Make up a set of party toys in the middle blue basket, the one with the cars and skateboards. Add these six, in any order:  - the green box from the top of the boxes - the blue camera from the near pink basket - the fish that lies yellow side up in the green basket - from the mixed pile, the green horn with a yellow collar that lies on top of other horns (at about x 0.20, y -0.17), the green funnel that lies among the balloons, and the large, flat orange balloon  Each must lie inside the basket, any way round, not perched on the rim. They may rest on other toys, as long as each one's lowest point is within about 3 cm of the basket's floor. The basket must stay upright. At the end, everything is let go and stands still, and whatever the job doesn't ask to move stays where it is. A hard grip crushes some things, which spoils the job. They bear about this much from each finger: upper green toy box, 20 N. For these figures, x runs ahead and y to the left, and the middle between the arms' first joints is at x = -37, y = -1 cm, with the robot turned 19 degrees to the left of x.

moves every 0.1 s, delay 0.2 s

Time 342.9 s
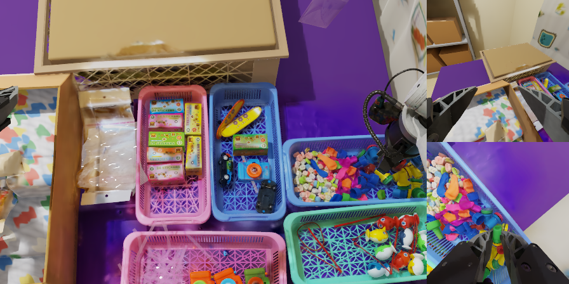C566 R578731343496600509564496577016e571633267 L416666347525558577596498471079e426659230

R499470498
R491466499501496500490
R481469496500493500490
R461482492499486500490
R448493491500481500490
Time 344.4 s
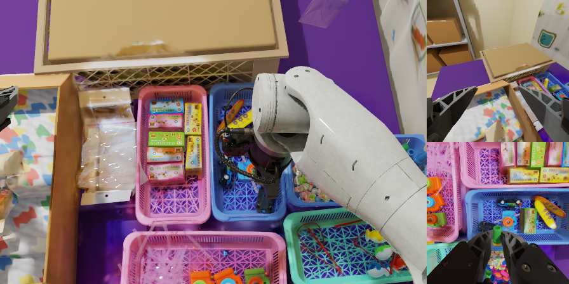C566 R515718329491600500496500600016e565637268 L416666347525558577596498471079e426659230

R497529498e488503503
R501527499
R501522499
R501518498
R500510499499500500514
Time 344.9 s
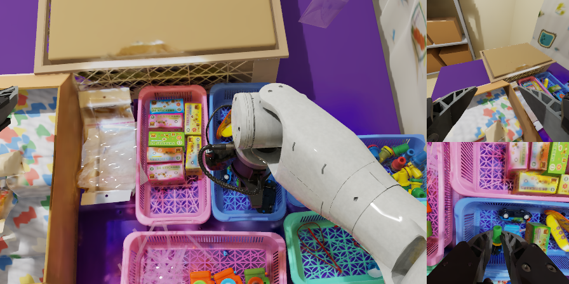C566 R511731329491600500494500600016e559639269 L416666347525558577596498471079e426659230

R501504499499500500509
R500501500500500500505
hold
hold
hold
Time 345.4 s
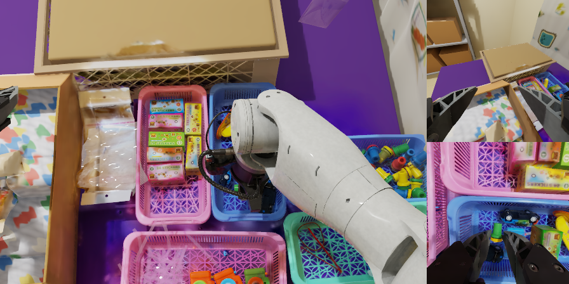C566 R511733329491600499494500600025e557639269 L416666347525558577596498471079e426659230

hold
R501485501
R502470501
R510462501500498499510
R518462498500496499510
R536477492498491497506
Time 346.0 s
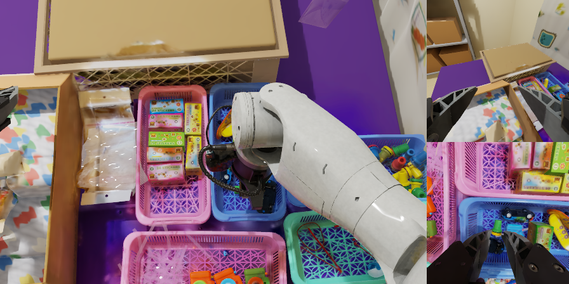C566 R513724328492600498493502600028e562637269 L416666347525558577596498471079e426659230

R550492486495486496500
R562501481493485495500
R566501480493484494500
R568502479494484494500e530478491
R566502479494484494500e528478491
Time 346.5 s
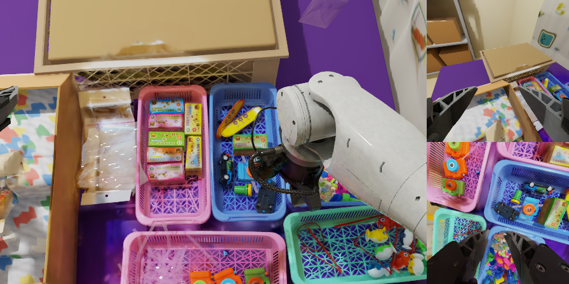C566 R538719320500599487469512594034e576630266 L416666347525558577596498471079e426659230

R564501481494485494500
R557502482494486495500
R543502487496491496500
R530501492497495497500
R514499497499497498500
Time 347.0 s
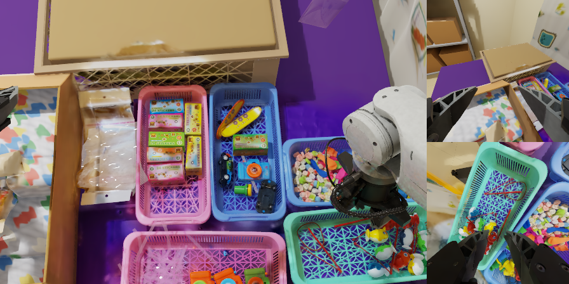C566 R568721311513597479447525581034e587622261 L416666347525558577596498471079e426659230

R506499500e502494502
Re501495503
R501498502
R501498501
hold
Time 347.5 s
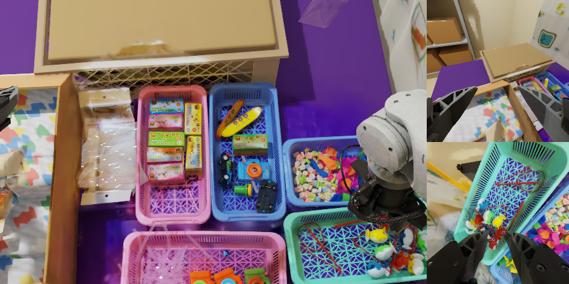C566 R570721310515596478446526580034e588621261 L416666347525558577596498471079e426659230

hold
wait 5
R500512496500504500500
R500524492500508500500
R500526490499506500500
R500521491499503500500
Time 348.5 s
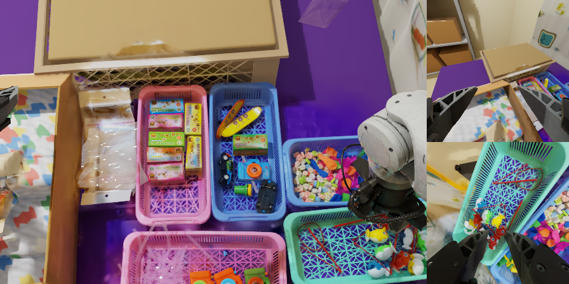C566 R570725310514597479450525583034e588622261 L416666347525558577596498471079e426659230

R501517494
R502517494
R501511496499500500478
R500505498499500500478
R500502500500500500488
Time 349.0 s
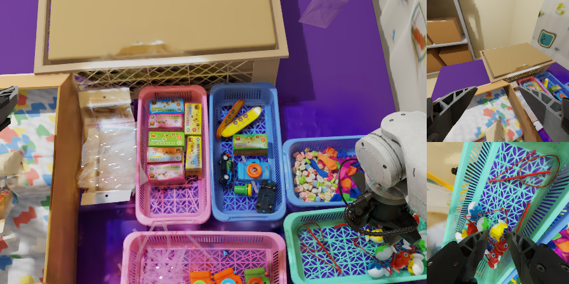C566 R571733307513596477453526584024e585625261 L416666347525558577596498471079e426659230

R500501499500500500489e501496503
R500501499500500500489e501496503
hold
R499487501
R498472502
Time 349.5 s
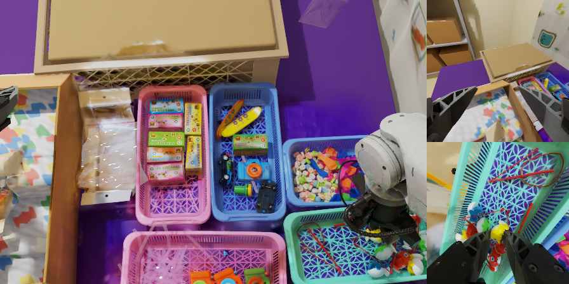C566 R571733307513596477453526584024e586624262 L416666347525558577596498471079e426659230

R491462509
R485461511
R467474514503499502490
R453486516504499503490
R439495515503499503490
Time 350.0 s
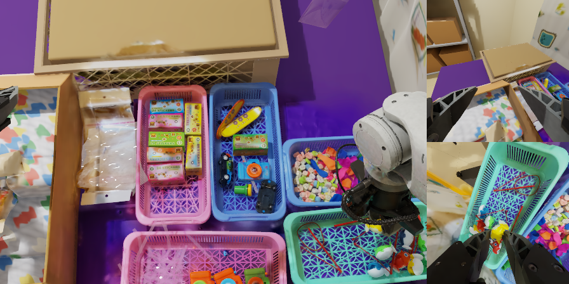C566 R562718310513597478453525585024e585621264 L416666347525558577596498471079e426659230

R434498517504499502490e473503527
R432499517504499502490e469502529
R436498518504499502490
R436499517503499502490
R437500516503499502490
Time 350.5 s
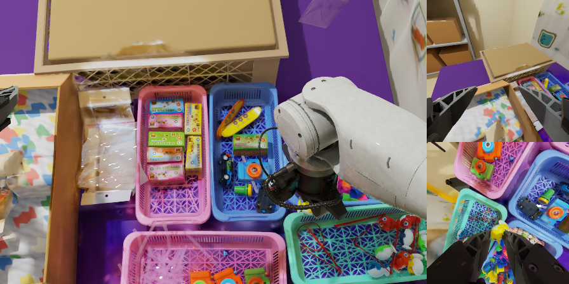C566 R532717317509598484452518586024e574623273 L416666347525558577596498471079e426659230

R449502513503500501490
R462505511503500501490
R478516507e477500510
R489526503e479502507
R500528502
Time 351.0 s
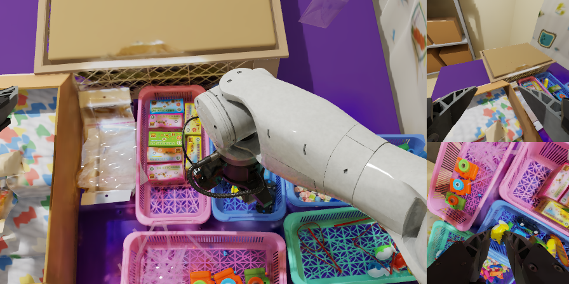C566 R508720322505599488451513586024e558627279 L416666347525558577596498471079e426659230

R501527500
R502523498
R502518499
R501509501500500499514
R501503500500500499511
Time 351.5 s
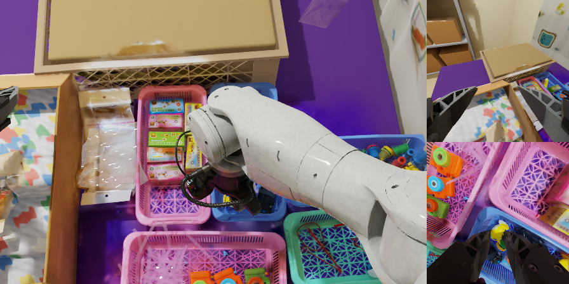C566 R507732322506599488451513586024e551630280 L416666347525558577596498471079e426659230

R501500501500500500507
R502500501
R502500501
R502500501
R503500502
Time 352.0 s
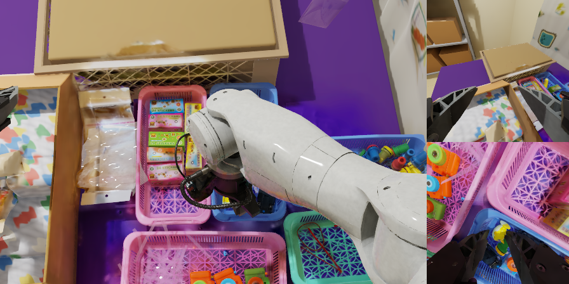C566 R507733322506599488451514586034e550630280 L416666347525558577596498471079e426659230

R502500502
hold
hold
hold
R499485501
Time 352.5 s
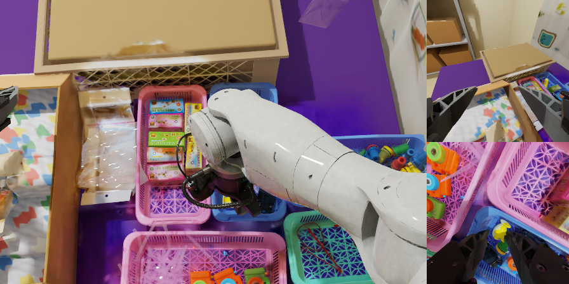C566 R508733322506599488451513586034e551629280 L416666347525558577596498471079e426659230

R499471502
R502465507501497500487
R507467509501495501487
R512478509502485501493
R515488509503475502500
R519496509502471502500
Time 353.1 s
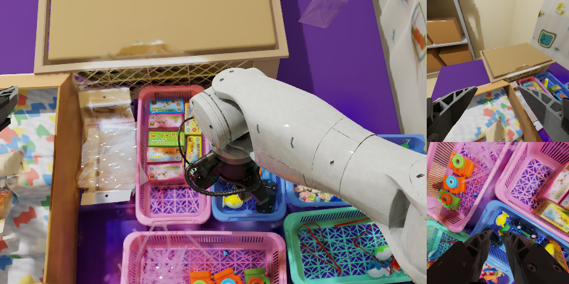C566 R511719325507599490438512577022e559623282 L416666347525558577596498471079e426659230

R524498511502470502500e517484501
R526500511503469502500e518485500
R528500512503469501500
R527501510502470501500
R526501511503469502500
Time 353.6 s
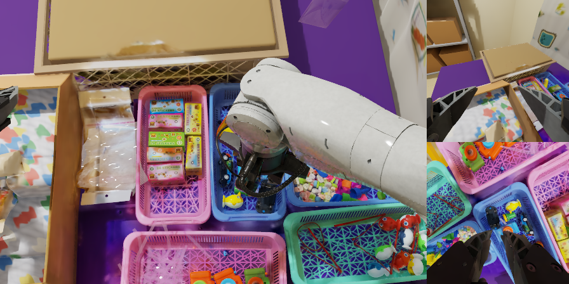C566 R521718331506600498407506536022e566617282 L416666347525558577596498471079e426659230

R527501510503469502500
R528501510502470501500
R527501510502470501500
R528501511502470501500
R529501510502470501500
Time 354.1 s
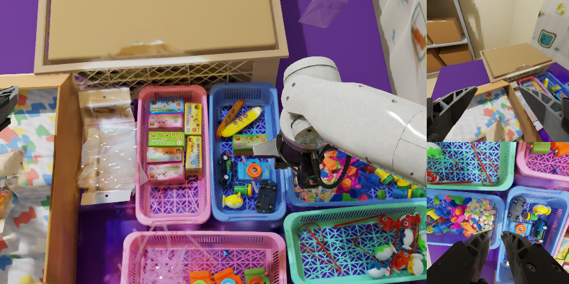C566 R534719337500600505403501477022e574611280 L416666347525558577596498471079e426659230

R529501511502471502500
R527501510502473501500
R527501511502475500500e495482509
R518500508502482500500e494487508
R515499507502488499500
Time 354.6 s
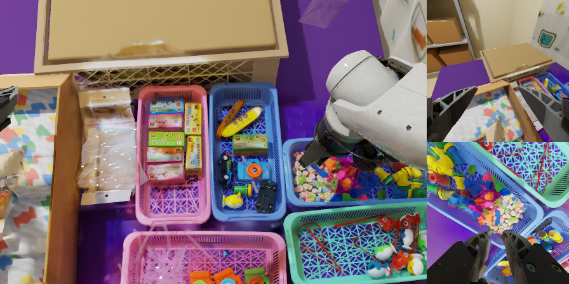C566 R547720342492599507429499429022e576605281 L416666347525558577596498471079e426659230

R505500503500494500500
R502500501
hold
hold
hold
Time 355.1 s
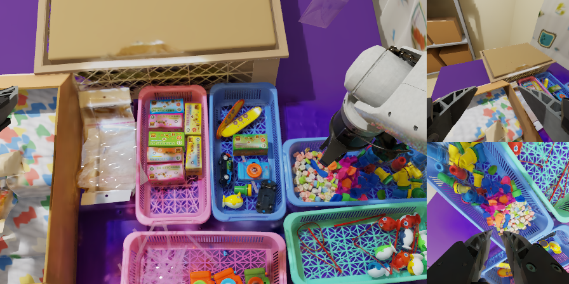C566 R549720344492599507435500424022e573604283 L416666347525558577596498471079e426659230

R500513499500501500500
R500526499500503500500
R498528497
R497523498
R497518500
R498517499
R498511499500500500485
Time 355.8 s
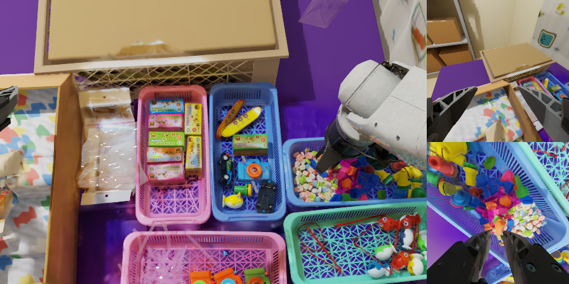C566 R549731344492599507433500426022e569611283 L416666347525558577596498471079e426659230

R499505499500500500485
R498503498500500500492
R497503497
R497502497
R497502497
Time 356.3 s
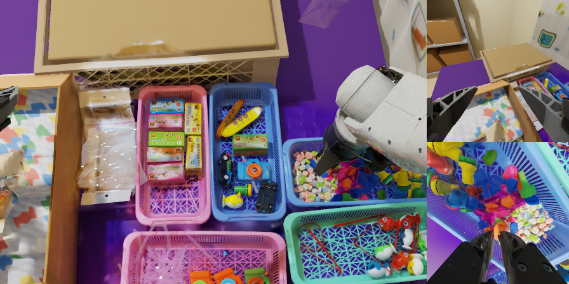C566 R550733344493599508433501426011e568612283 L416666347525558577596498471079e426659230

R497502497
R497502497
R497502497
R497502497
R497502497
R497487497
R498473496
R494467500500503501490
R491469503501508500490
R485479502501518500490
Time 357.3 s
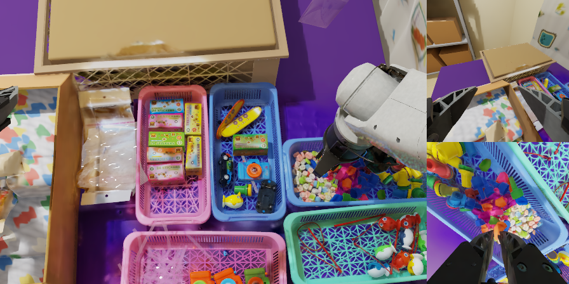C566 R548724342493600506430500429011e572609282 L416666347525558577596498471079e426659230

R483487501501526501490
R478495498501529501490
R475498496500530501490
R471500495499530501490e493512500
R472500497500530501490e489510504
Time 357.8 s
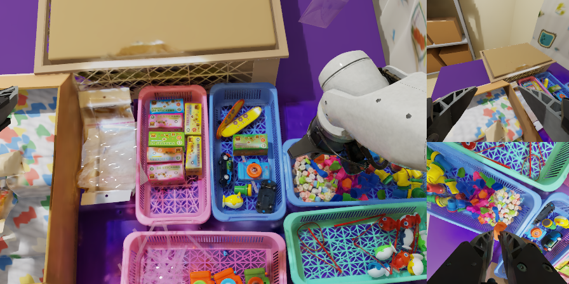C566 R540719342498599510406501466011e575609280 L416666347525558577596498471079e426659230

R472499497500530500490
R474500497500530500490
R472500497500530500490
R473500496500530500490
R477501497500526501490
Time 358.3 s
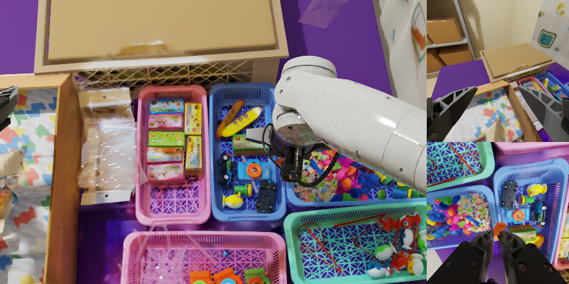C566 R525719340504599510405501530011e568616281 L416666347525558577596498471079e426659230

R482502498500523501490
R489506499500515500490
R491510499499508500490
R497517499499504499490
R500522500
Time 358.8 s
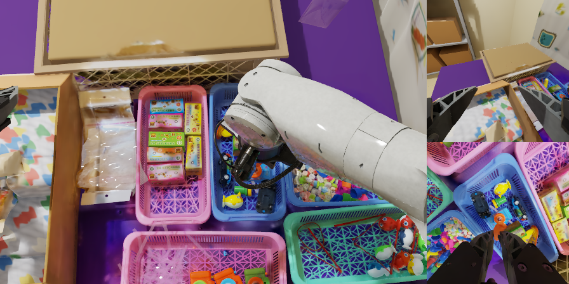C566 R518722339505599508417500556011e562621282 L416666347525558577596498471079e426659230

R502521499e490513496
R503518499e492512496
R501510499500500500514
R501503500500500500512
R501500501500500500509
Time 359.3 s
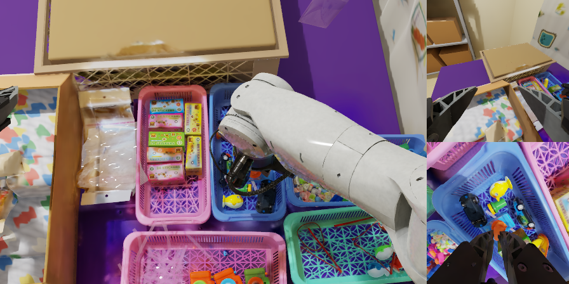C566 R517730339506599508417500556013e557626281 L416666347525558577596498471079e426659230

R502499501
hold
hold
R501486500
R501473499
R507467498500498501500
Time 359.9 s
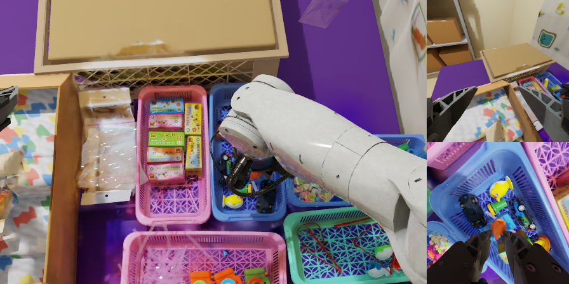C566 R518729338506600508417501556022e559625280 L416666347525558577596498471079e426659230

R515469495500496501500
R534481490499492501500
R545492486497488501500
R559499482496487501500
R560500480497487501500
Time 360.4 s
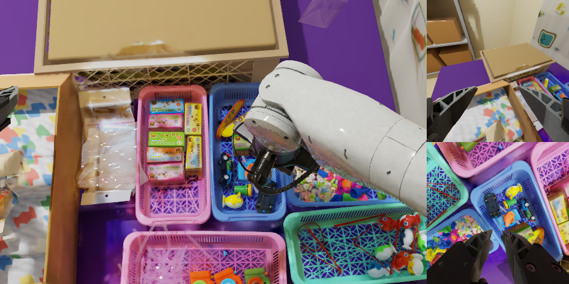C566 R529718334504600505411501546022e573618277 L416666347525558577596498471079e426659230

R558501481497489500500
R549501483497489501500e525494476
R535500489498492501500e517497482
R523501490498496501500
R510500496
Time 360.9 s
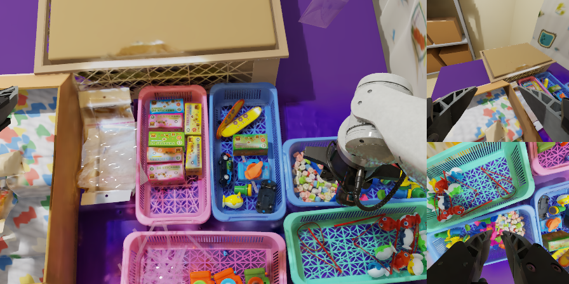C566 R555718326500600500403500525022e588613267 L416666347525558577596498471079e426659230

R505500499
hold
hold
R501513498
R501525496500498500500
R500527493
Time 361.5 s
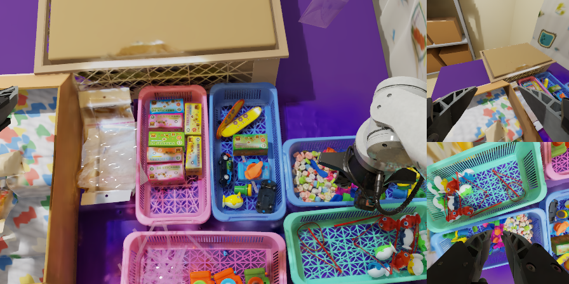C566 R557719326500600500403500524022e589614265 L416666347525558577596498471079e426659230

R500522495
R500518498
R500517498
R500510498500500499484
R499505498500500499484
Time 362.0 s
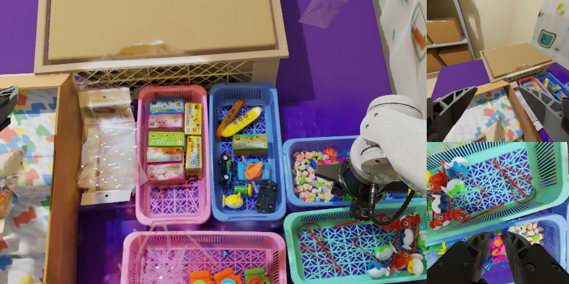C566 R557731324500600500403500522018e586618266 L416666347525558577596498471079e426659230

R499502499500499500493
R498501499
hold
hold
hold
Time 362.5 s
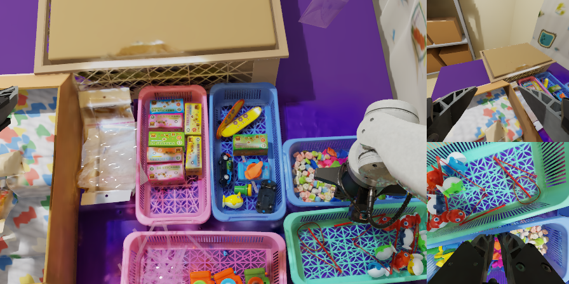C566 R558731324501600500402500522009e586618266 L416666347525558577596498471079e426659230

hold
R499486499
R499471499
R496464505501503501500
R492465512502506501500
R482476525505516503500
R474486534507525504500
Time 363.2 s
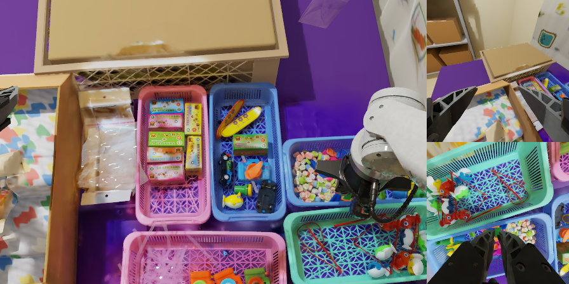C566 R554719326499600501405499530009e587615267 L416666347525558577596498471079e426659230

R468495538507529505500
R465498540508530506500
R464499540507530505500
R464499539507530505500e468522513
R463499539507530506500e465522512
